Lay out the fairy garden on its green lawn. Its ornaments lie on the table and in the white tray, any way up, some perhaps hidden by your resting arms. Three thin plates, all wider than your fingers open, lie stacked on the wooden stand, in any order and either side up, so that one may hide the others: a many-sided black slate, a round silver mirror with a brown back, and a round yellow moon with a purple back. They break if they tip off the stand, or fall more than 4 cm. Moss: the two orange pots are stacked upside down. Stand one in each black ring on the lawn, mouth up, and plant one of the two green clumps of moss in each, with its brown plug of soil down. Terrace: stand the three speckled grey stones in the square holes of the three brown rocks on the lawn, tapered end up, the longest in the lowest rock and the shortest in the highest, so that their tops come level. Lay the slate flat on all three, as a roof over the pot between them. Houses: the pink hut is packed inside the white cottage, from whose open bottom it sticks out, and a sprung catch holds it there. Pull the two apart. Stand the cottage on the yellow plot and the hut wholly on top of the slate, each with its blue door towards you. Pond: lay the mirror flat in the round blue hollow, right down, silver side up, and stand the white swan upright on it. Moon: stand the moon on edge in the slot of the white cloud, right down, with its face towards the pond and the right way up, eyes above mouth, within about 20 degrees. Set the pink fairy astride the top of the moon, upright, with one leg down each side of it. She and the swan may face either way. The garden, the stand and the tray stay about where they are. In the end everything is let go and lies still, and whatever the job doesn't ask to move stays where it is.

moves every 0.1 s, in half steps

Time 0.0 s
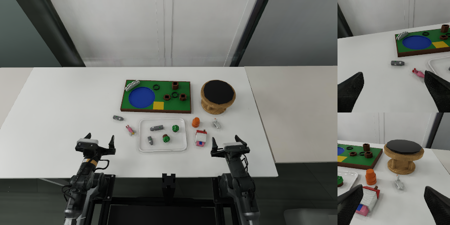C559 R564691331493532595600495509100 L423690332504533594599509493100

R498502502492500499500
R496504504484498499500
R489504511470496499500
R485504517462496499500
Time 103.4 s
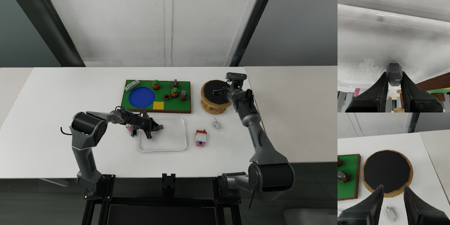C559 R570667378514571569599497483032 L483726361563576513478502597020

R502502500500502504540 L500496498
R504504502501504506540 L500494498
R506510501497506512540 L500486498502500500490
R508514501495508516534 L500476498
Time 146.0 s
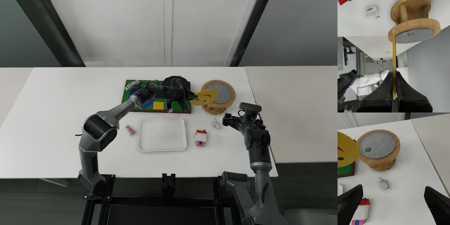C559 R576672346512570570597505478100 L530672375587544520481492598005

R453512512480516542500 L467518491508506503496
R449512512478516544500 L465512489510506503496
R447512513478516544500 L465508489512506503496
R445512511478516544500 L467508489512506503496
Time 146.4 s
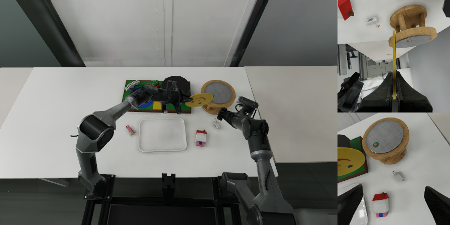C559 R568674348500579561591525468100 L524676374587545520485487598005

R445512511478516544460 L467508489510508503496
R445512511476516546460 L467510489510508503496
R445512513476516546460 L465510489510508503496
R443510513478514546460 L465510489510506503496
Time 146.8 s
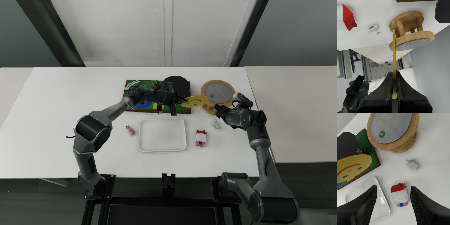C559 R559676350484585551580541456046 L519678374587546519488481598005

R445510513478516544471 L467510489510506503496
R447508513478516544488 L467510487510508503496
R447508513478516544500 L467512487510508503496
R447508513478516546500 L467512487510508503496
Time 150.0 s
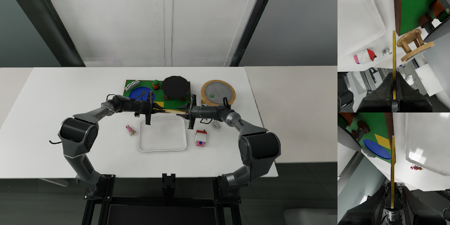C559 R511689365419549533490544411026 L493692369586549516508457590005

R494496503
R494496503
R496496500
hold
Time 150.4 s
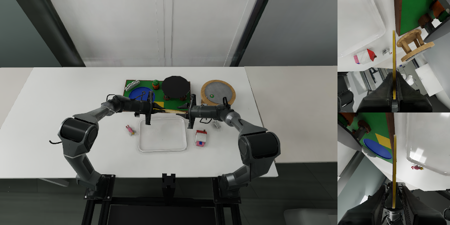C559 R510689365419548533490545411026 L493692369586549516508457590005

hold
hold
R498500498500500502474
R498500498500500502474
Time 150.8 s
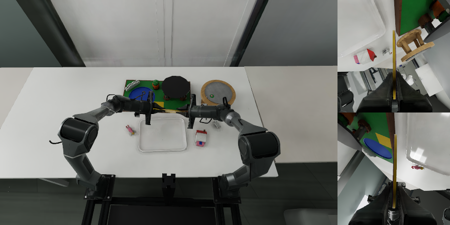C559 R510689365419548533490545411008 L493692369586549516508457590005

R500500498500500502489
hold
hold
hold
L500500500500500500514
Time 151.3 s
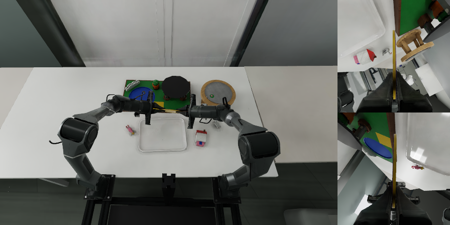C559 R510689365419548534490545411004 L493691369586549516508456590006

L500500498500500500514
L490494497500500502510
L478490496
L461484493
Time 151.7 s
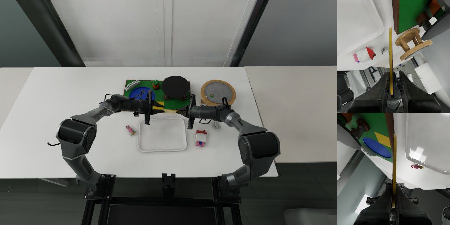C559 R510689365418547533490545411004 L491689369586548517507456589017

R500498502 L453484490500502502500
L455486490502502504500
L469494493
R498492504506498497496 L475496492504502504508
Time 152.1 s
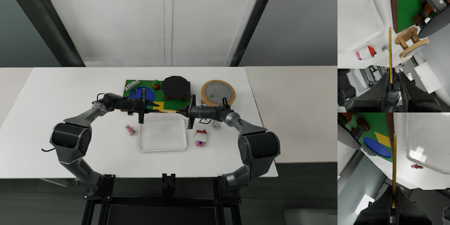C559 R510689365418547533490545411004 L485685368586548517508455589019

R498488504510496495496 L475498492504502504508
R497484506513496493496 L475498492506502503500
R499486506511496493496 L484502495505502506500
R499484506515496491496 L488504497505502506500
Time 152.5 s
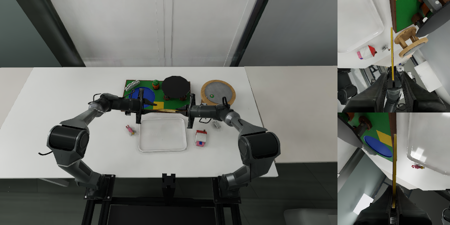C559 R509688365419547533491547412004 L482684367586548518508453588024

R497480508519494488496 L488506497504502504500
R497478510523494488496 L488504497
R497478510523492486496 L488504497504502504500
R499480508521494488496 L490504499504500504500
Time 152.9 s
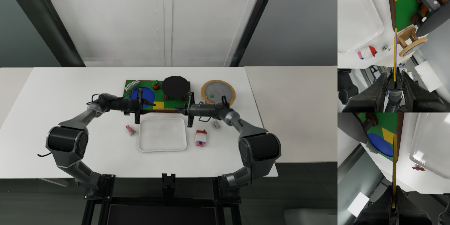C559 R509686366420548535497554416004 L481683367586547518508452587024

R499486506515496491496 L492506499504500504500
R501490506509498493496 L494508499
R503490506508498495496 L494508501
R503490506508500495496 L494508503
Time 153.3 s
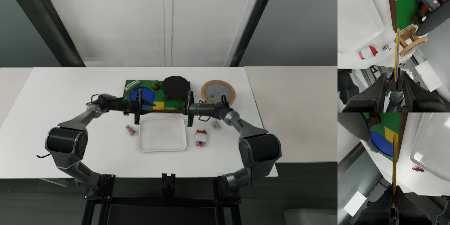C559 R508685366420549535499557418004 L481683366586547518509451587024

R502492504506500495496 L494508503
R502492504506500495496 L494508503
R502494504 L496506502
R502496504 L496504502
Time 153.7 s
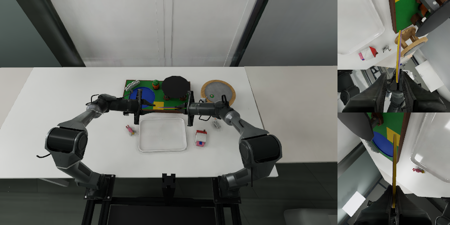C559 R509684367421549536500558419004 L481683366586548519509450586024

L498504502
hold
hold
hold
R494492505513494491497 L496498498502502502500
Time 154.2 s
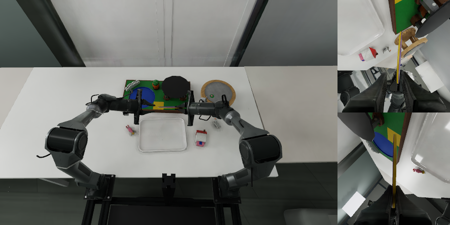C559 R509684367421550536501559419004 L480684366585548519509450586024

R489486511527488482496 L490494499506502501500
R485482515536484475496 L486490497510500501500
R485484517538482471496 L486488497512500501500
R486488519538484471496 L486486497512502501500
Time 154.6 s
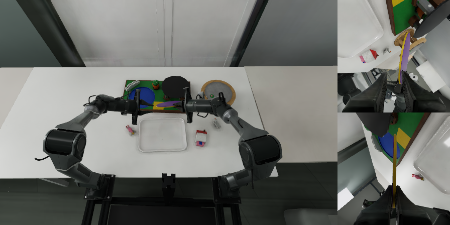C559 R506681370424553538516572432004 L478683366585549521510446584024

R486492519537484469496 L484486499512500501500
R486494519539484468496 L484486499512500501500
R486496521539482468496 L484488497512500501500
R486498523539482466496 L484488499514500501500
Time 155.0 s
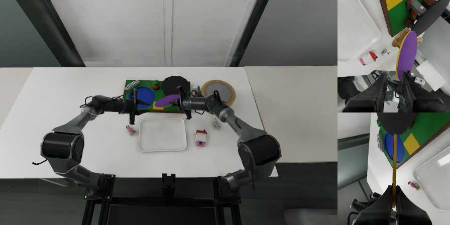C559 R503679372429556542534580451004 L475681366584548525511441580024

R486500525539484466496 L484486501514500501500
R486504525537484467496 L482486506514498501500
R486506527537484467496 L482484506512498501500
R484508527537484467496 L483484508512498501500
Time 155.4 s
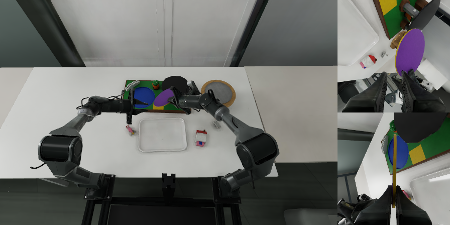C559 R499678375434559547552581472004 L472680367583548528511435575024

R484508527539484466496 L481484510512496501500
R484508527539484466496 L481486510514496501500
R484506529539484466496 L481486510514496501500
R484506529539484466496 L479486512514496501500
